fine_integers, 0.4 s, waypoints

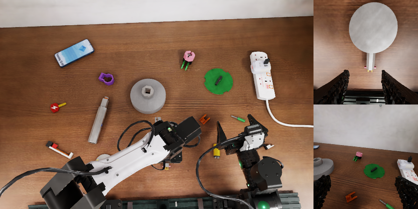R 243 -214 173, 98 17 -10, 17 -98 2, 94. L 166 5 76, 1 2 -100, -3 -100 -2, 51. Camera 33 24 906, 35 0 -94, -4 -100 -1
24344,-21401,17347,-22442,-2204,-20399,9356,16629,530,7585,-31174,431,-177,5111

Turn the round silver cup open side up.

24345,-21401,17351,-22441,-2203,-20400,9356,16555,-370,6758,-31320,337,4,5001
